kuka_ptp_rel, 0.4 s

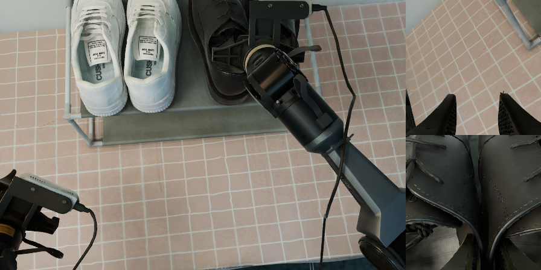R joints 35 108 -111 -26 65 45, 452 -92 280, 65 -4 -76, -9 -100 -3, 13. L joints 6 48 -45 -3 44 44, 257 311 253, 74 8 -67, -39 -76 -51, 28. Camera 94 31 956, 29 -3 -96, -10 -99 0

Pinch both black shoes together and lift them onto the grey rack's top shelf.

R: PTP_REL {A1 0.01, A2 1.22, A3 2.45, A4 0.27, A5 -0.07, A6 0.48}
R: GRIP(49.6)
L: GRIP(27.6)
